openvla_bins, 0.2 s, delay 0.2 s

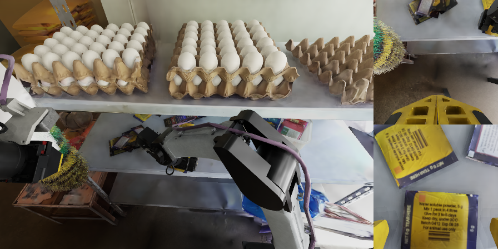R -27 132 656, 19 24 95, 96 18 -23, 94. L -274 78 349, 7 25 96, 100 2 -8, 0. Camera 598, -4 -68 -73

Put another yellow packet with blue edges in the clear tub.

130 130 134 127 132 132 255 128 128 128 128 128 128 0
